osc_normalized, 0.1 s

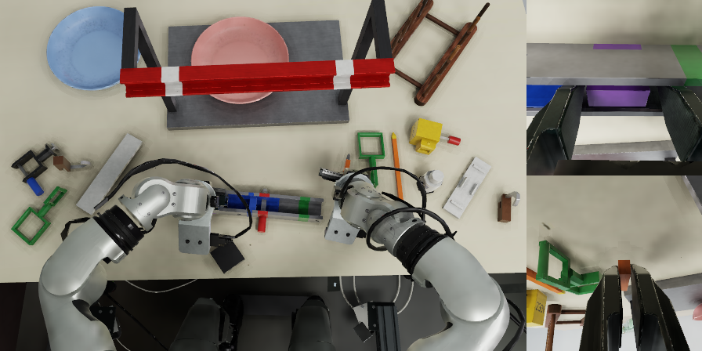R 368 -164 38, 48 -3 -88, 19 98 7, 8. L 325 87 28, 24 -2 -97, 6 100 0, 52. Camera 136 -21 830, 28 1 -96, 2 -100 0

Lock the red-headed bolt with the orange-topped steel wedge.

[0.019, 0.070, 0.023, 0.140, 0.039, -0.132, 1.00, 0.000, 0.000, 0.000, 0.000, 0.000, 0.000, -0.16]
